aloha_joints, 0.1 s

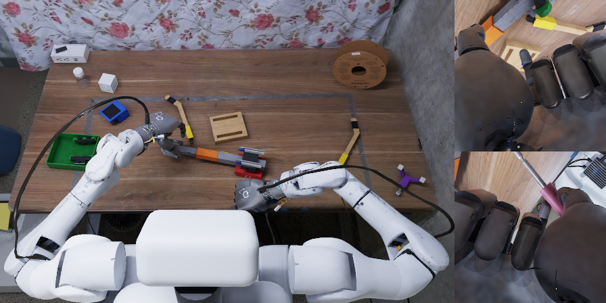R joints -54 -66 -21 -128 -61 56 18, 298 -97 74, 26 -3 -97, -21 -98 -3, 12, tips -49 -153 231, -48 -174 232, -23 -145 131, -4 -146 130, 13 -153 123. L joints 54 50 17 -127 41 8 -39, 491 130 144, -3 -14 -99, 100 -9 -1, 55, tips -66 141 220, -66 206 219, -29 158 121, -10 158 117, 5 162 110. Camera -166 -42 1252, 50 1 -87, 1 -100 0
[0.946, 0.871, 0.290, -2.219, 0.716, 0.144, -0.687, 0.59, -0.066, 0.141, 0.220, -0.066, 0.206, 0.219, -0.029, 0.158, 0.121, -0.010, 0.158, 0.117, 0.005, 0.162, 0.110, -0.945, -1.158, -0.363, -2.240, -1.064, 0.976, 0.308, 0.13, -0.049, -0.153, 0.231, -0.048, -0.174, 0.232, -0.023, -0.145, 0.131, -0.004, -0.146, 0.130, 0.013, -0.153, 0.123]

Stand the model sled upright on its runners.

[0.911, 0.815, 0.365, -2.194, 0.757, 0.151, -0.671, 0.61, -0.066, 0.141, 0.220, -0.066, 0.205, 0.219, -0.029, 0.158, 0.121, -0.010, 0.158, 0.117, 0.005, 0.162, 0.110, -0.843, -1.085, -0.436, -2.176, -1.058, 1.017, 0.350, 0.00, -0.049, -0.153, 0.231, -0.048, -0.174, 0.232, -0.023, -0.145, 0.131, -0.004, -0.146, 0.130, 0.013, -0.153, 0.123]
